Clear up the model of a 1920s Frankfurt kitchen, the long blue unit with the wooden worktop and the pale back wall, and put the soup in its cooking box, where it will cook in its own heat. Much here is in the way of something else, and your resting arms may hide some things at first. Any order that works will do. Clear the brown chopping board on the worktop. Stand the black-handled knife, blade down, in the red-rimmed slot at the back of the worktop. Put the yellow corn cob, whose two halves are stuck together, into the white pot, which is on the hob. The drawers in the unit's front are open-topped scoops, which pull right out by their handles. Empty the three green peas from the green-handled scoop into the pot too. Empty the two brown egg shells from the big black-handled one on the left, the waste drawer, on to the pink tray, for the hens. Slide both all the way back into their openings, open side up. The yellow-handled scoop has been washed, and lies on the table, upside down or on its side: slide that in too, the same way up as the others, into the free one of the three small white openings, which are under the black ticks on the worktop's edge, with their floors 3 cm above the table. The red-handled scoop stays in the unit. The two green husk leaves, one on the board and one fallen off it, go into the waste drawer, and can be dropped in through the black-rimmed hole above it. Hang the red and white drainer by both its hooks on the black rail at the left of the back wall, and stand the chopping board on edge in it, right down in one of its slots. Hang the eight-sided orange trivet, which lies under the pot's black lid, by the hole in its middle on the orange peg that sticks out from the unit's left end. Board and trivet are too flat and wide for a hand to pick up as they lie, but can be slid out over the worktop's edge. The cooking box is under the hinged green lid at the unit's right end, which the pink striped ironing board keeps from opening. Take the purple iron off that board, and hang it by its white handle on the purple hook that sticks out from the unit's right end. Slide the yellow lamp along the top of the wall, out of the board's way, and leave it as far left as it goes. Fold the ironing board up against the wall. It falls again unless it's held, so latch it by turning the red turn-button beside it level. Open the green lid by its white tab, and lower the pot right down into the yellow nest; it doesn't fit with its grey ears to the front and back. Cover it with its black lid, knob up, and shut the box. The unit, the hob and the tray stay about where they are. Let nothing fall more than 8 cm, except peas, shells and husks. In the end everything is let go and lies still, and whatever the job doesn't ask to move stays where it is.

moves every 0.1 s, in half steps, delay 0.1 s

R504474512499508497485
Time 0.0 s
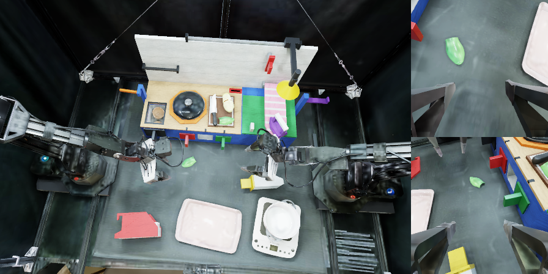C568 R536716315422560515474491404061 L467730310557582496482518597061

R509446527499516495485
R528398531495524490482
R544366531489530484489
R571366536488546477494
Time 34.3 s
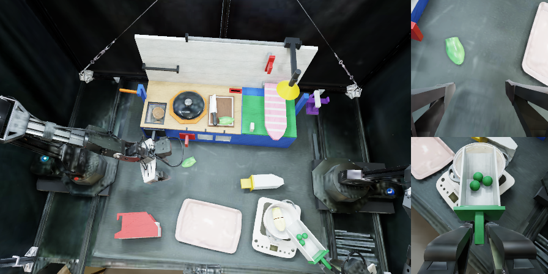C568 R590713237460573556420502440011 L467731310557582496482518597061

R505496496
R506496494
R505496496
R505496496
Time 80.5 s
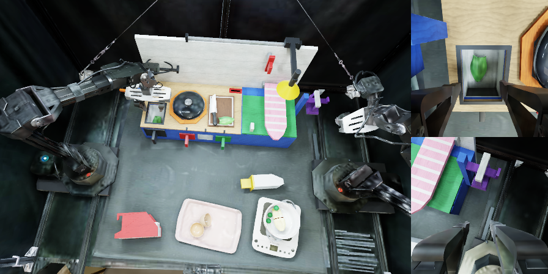C568 R607682339488587549404501473025 L454713359500600499400501509047

L623458483511574486500
L637468478511582486500
L642474479511586486500
L644474480510586483500
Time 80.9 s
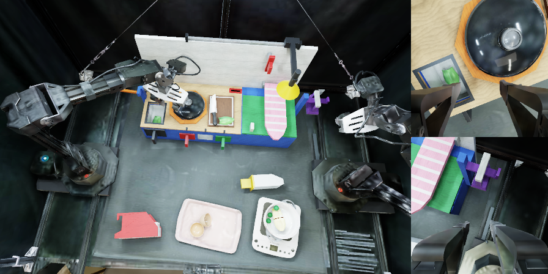C568 R607682339488587549404501473025 L472707358509600503414506551047

L644474480510584483500
L645472478510584483500
L643472477510584483500
L641470476510584483500
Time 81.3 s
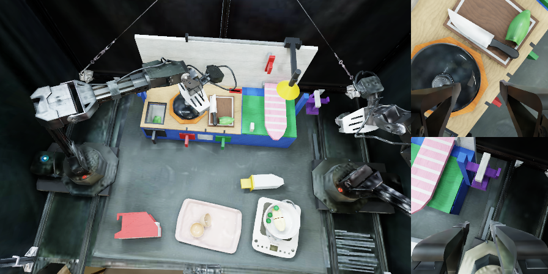C568 R607682339488587549404501473025 L495704358519598502454507588047

L622486476508570486500
L605500477507558488500
L568514481503534490500
L538518483500514493500
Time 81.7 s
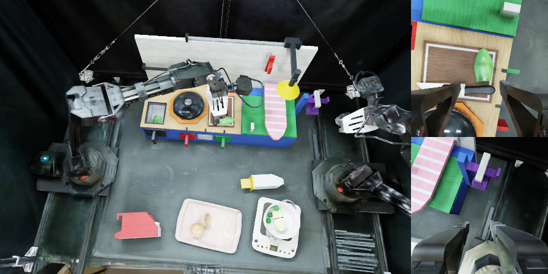C568 R607682339488587549404501473025 L514705357524597498494504600047

L519508488499504495500
L512496491
L508490491
L508488491
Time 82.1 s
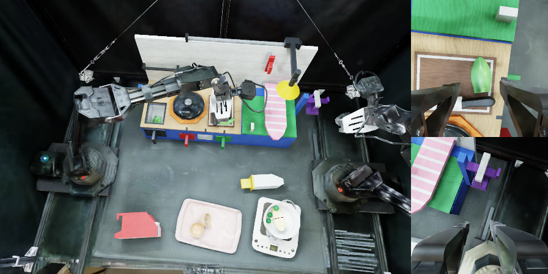C568 R607682339488587549404501473025 L517708356525597497497504600047

L508486491
L508486491
L508486491
L508486491
L507486492
L506486494
L502488497
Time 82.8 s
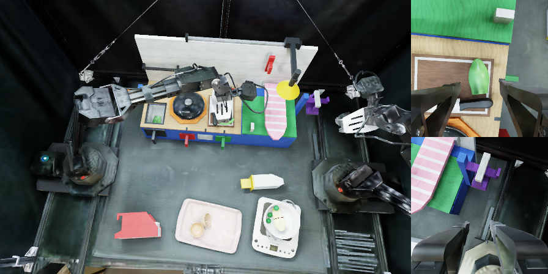C568 R607682339488587549404501473025 L517708356526597496497505600047

L501488498
L501490498
L501490498
L501490498
L501490498
L500490500
L501488498
L500490500
L501488498
L498492499
L498492499
L498492499
L498490499
L500492500
L501490498
L500498500
L500504500503504499500
L501514503502506501500
L499524502501506503500
L499534502500504504500
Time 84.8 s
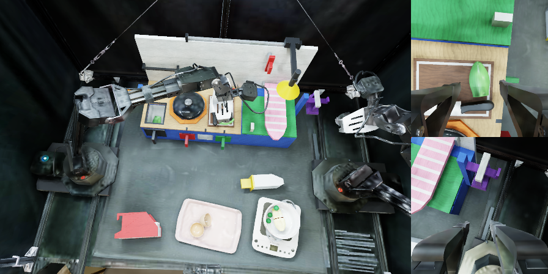C568 R607682339488587549404501473025 L518708356527596497500503600047

L500546500499504506500
L500550500499502506500
L502552497
L502548497
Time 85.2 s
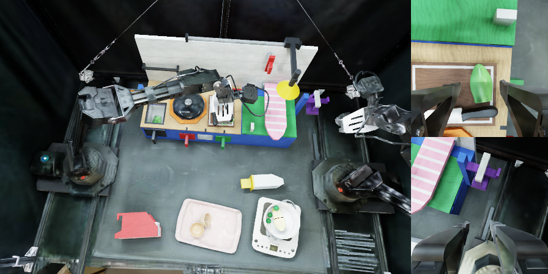C568 R607682339488587549404501473025 L519712356527596497502503600047

L503544495
L499534495
L499524495
L495520497498500503460
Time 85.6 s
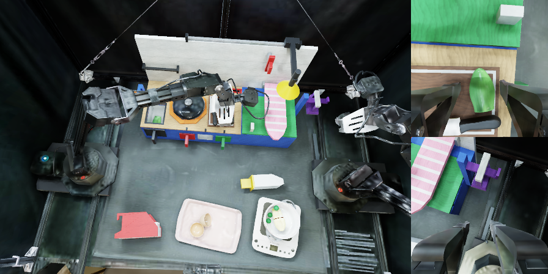C568 R607682339488587549404501473025 L520716356527596497502503600047

L495518497498500503460
L495516497500500504466
L493518496499500506484
L491522495497500505500
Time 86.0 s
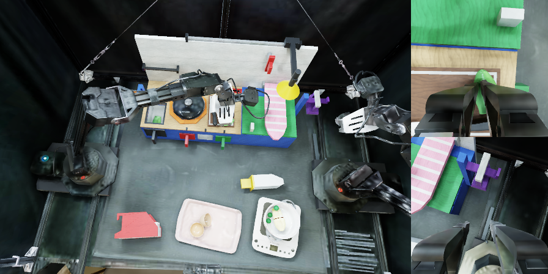C568 R607682339488587549404501473025 L521716357528596497502502600001

L492522493497500505500
L492522493497500505500
L492520493499500506500
L492522493499500506500
L491520495499500506500
L491522495496500507500
L491520495497500505500
L491520495499500506500
L491520495499500506500
L491522495499500506500
L491520495499500506500
L491520495497500505500
L491520495497500505500
L491520495499500506500
L492520493499500506500
L491522495499500506500
L492520493499502506500
L491522495497500505500
L491520495497500505500
L491522495499500506500
L492520493499500506500
L491520495497500505540
L491520495497500505540
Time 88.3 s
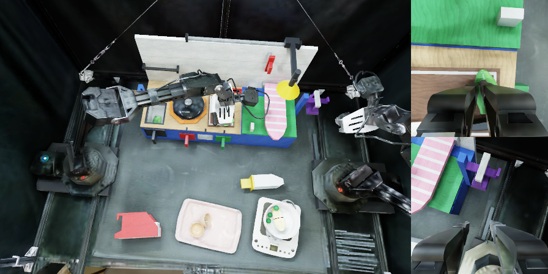C568 R607682339488587549404501473025 L521716357528596497502502600005

L491520492499500506539
L492522493498500508520
L493520496499500506507
L493516496
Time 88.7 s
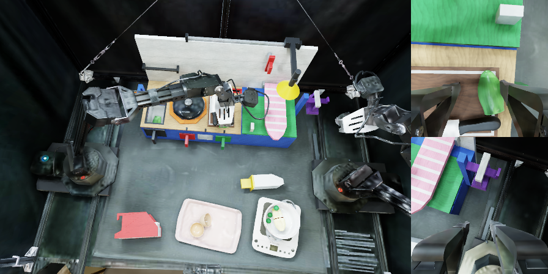C568 R607682339488587549404501473025 L521717356527596497502503600048

L497514498
L495514497
L493494500
L492476502500500500500
L491448506502498497500
